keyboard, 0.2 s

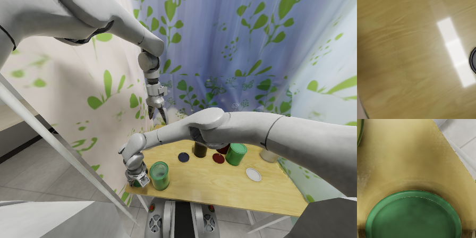R -248 677 308, -19 97 18, -69 0 -72, 94. L -128 392 530, 0 100 0, 87 0 -49, 119. Base. Camera 696, 0 58 81, 100 0 0

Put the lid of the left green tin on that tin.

R> d1 x34
